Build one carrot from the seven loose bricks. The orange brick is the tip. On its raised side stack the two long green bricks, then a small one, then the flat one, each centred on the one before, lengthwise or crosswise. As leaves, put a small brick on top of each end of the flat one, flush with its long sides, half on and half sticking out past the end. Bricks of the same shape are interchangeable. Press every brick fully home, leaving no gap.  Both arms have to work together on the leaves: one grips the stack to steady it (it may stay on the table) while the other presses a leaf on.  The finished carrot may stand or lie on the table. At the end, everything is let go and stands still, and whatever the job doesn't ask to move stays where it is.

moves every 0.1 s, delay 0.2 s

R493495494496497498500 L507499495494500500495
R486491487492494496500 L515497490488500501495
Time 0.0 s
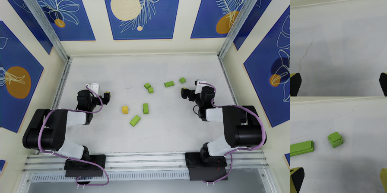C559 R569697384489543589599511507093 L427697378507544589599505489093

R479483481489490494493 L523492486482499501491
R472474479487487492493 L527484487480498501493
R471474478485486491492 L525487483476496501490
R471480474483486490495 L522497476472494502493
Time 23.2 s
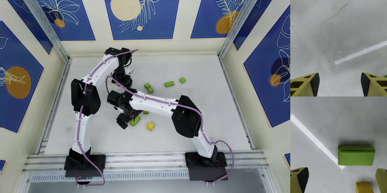C559 R477702333493600504565501576082 L464691381500600500592500460050

R506505496498500497500 L500498500
R504504498 L500498500
R503502499 L500498500
R502502499 L499498500
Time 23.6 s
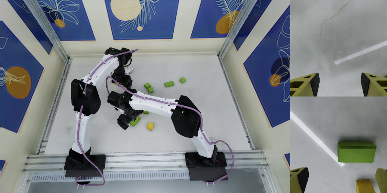C559 R478703332496600503565501576082 L464691381500600500592500460050

R502502499 L500498500
R502502499 L500498500
R502502500 L499498500
R501502500 L500498500
R501502500 L500498500
R508507509 L499496501501495500500
R513511516 L498494501501491500500
R515514519 L498494501501489500500
R511518516500500499500 L497493501501485500500
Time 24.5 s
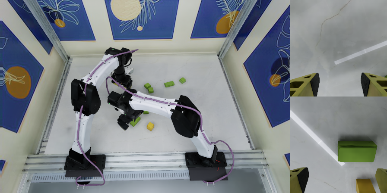C559 R479703332497600502564501576082 L464691381500600500592500461050

R504518513 L497494502501483500500
R500519508501499500500 L497494501501482500500
R500517506 L498495501502485500500
R500515506 L498497501501487500500
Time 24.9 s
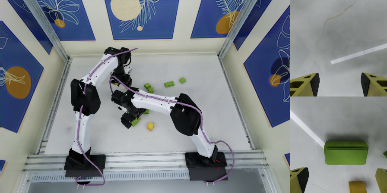C559 R482707335499600501565500576082 L463691381500600500596500471050

R500514506501500500500 L498498500501488500500
R500514506 L498499500501489500500
R501515505 L499499500501489500500
R501515505500500499500 L499500500502489500500
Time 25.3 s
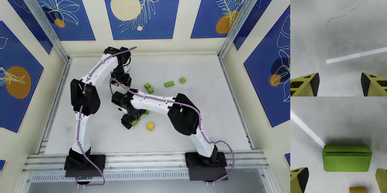C559 R482710335500600500564500576082 L463691381500600500598500480050

R501513505 L499500500502491500500
R500510506 L499500500502493500500
R499505506 L500498502502495500500
R498502506 L500497503503496500500
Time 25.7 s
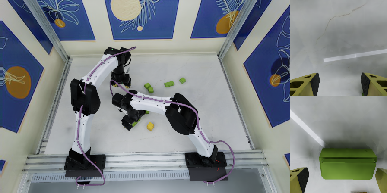C559 R483714334502600499564500576082 L463691381499600499599501486050

R498502506 L500497503503496500500
R498502507 L500497503503496500500
R499502507 L500497503503496499500
R499502505 L500497503503497499500
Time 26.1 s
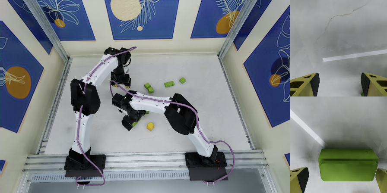C559 R483714334502600499564500577082 L463692380499600498599501488050

R499502505 L500497503503497499500
R500502505 L500497502503497500500
R500502505 L500497502503497500500
R500502505 L500497502503497500500
R500502504 L500497502502497500500
R500502504 L500497502503497499500
R500502504 L500497502502497499500
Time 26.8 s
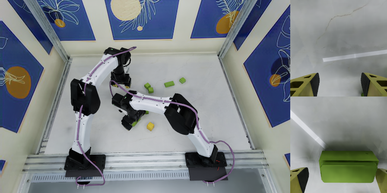C559 R483714334501600499564500577082 L463692381499600499599501488050

R500502505 L500497502502497499500
R500502505 L500495502503498499500
R501502504 L500495502502498499500
R501502504 L500495502502498499500
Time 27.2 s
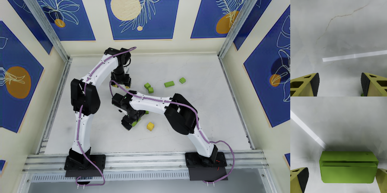C559 R482714335501600499564500577082 L462692381499600499599501489050

R501502503 L500495502502498499500
R501502503 L500495502502498499500
R501502503 L500495502502498499500
R501502503 L500495502502498499500
R501502503 L500495502502498499500
R501502503 L501495502502498499500
R502502503 L501495501
R502502502 L501495501
R502502502 L501495501
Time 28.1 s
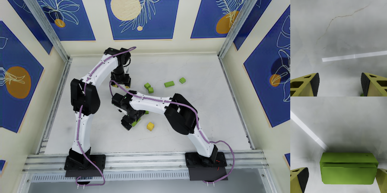C559 R482714335500600500564500577082 L462692381499600499599501490050

R502502500 L501495501
R502502500 L501495501
R502502500500500500468 L501495501
R502502500500500500468 L501495501
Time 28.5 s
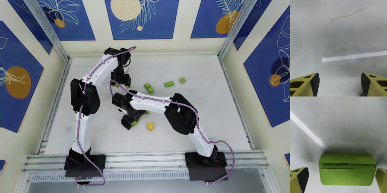C559 R482714335500600500564500577082 L462692381499600499600501490050

R502502500500500500483 L501495501
R502501500500500500487 L501495501
R502501500500500500487 L501495501
R502501500500500500487 L501497500
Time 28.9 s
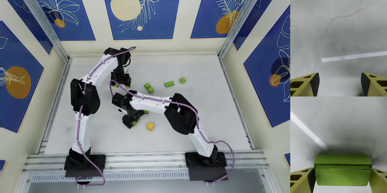C559 R482714335500600500564500577063 L462692381499600499600501491050

R502501500
R502501500
R502501500
R502501500 L500502499
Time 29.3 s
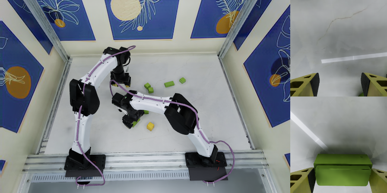C559 R482714335500600500564500577063 L463690381500600501600500491050

R503486500 L500502499
R503471499
R513455494501499501490
R523441489502498503490
R533441484502497504490
R541448480502497504490
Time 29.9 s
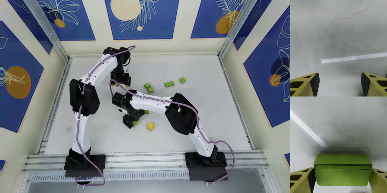C559 R483712335501600499564500577063 L463690381500600501600500491050

R541463480501497502490
R540474480501497501490
R535478482
R530479485502498502490
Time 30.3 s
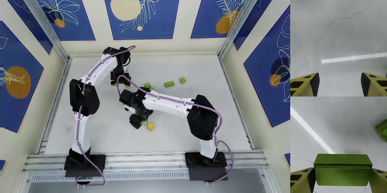C559 R494699329497600502562501579063 L463690381500600501600500491050

R524479489502498503490
R517482492502499503490
R511490496501499501490
R506496498
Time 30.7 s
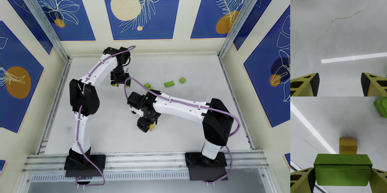C559 R503696325497600502560501580063 L463691381500600501600500491050

R505500498500500500490
R504501499
R501502501500500500490
R500502502
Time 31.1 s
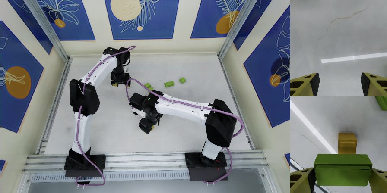C559 R505696324498600501559500581063 L463691381500600501600500491050

R500504502
R500504501
R500503501
hold
